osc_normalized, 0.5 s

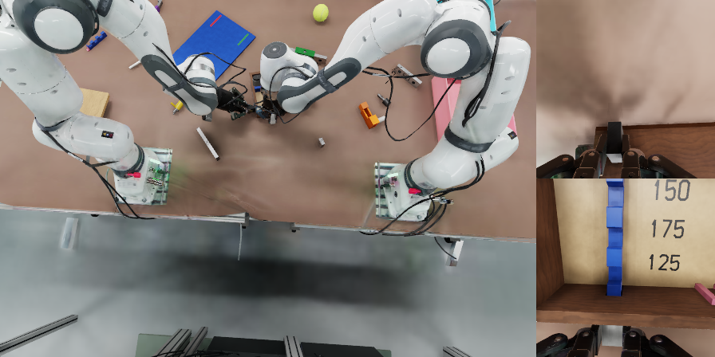R 225 12 25, -16 0 -99, 24 -97 -3, 20. L 262 113 40, 11 -70 -71, 99 16 0, 15. Camera -246 9 1035, 22 1 -98, 6 -100 0

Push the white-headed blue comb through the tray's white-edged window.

[-0.003, -0.002, 0.003, 0.000, 0.000, 0.000, 1.00, 0.000, 0.000, 0.000, 0.000, 0.000, 0.000, 1.00]
